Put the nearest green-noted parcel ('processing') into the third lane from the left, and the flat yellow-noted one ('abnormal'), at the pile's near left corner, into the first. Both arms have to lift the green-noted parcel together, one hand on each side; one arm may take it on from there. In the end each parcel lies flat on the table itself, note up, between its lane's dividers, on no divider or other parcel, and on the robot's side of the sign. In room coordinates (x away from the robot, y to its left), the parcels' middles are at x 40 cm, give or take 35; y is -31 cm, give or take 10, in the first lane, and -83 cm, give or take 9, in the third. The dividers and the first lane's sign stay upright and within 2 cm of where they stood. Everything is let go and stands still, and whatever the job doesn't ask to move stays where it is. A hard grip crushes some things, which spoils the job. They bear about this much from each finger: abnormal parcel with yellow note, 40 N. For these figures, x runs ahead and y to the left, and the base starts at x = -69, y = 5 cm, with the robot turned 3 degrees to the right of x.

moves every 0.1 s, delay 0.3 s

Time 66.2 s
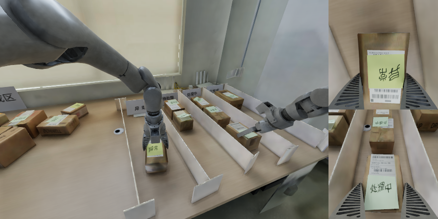C530 R617632398484585551595500531109e627528278 L487639377500599512400501490112e454499314 E500530

R498499501
R498499501
hold
hold
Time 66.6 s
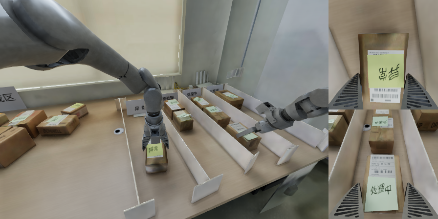C530 R617633398484585551595500531119e627528278 L487639378499599513401501490119e455500315 E500530

R500496500 L500496499
R500491500 L500491500
R500483500 L500482500
R500478499 L500476500
R501467499 L500465501
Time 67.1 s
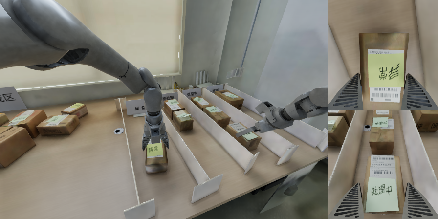C530 R617631399484585551595500531119e627527278 L487638378499599512401500489119e454498314 E500530

R502459499 L500456501
R503452500 L501450502
R503450499 L500448502
R503469499 L500467503
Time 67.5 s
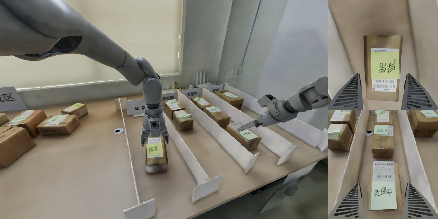C530 R616618399483585551595501530119e627524277 L487626377499599512401500489119e453493311 E500530

R504489500 L500487503
R504500499 L500498501
R504502499
R504502498
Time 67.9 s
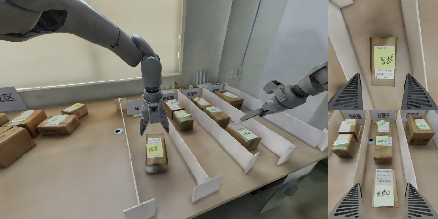C530 R615605399483584551595501531119e627519276 L487613378499599512401500489119e452487308 E500530

R503502498
R502502498
R501502499
hold
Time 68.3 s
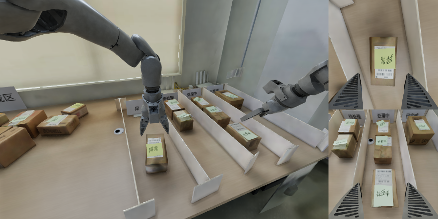C530 R616605399483584551595500531119e627519276 L487613378499599512401501489119e452486308 E500530

hold
hold
hold
hold
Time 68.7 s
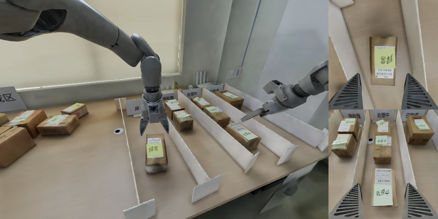C530 R616606399484585551595500531119e627519276 L487613378499599512401501489119e452486308 E500530

hold
hold
hold
hold
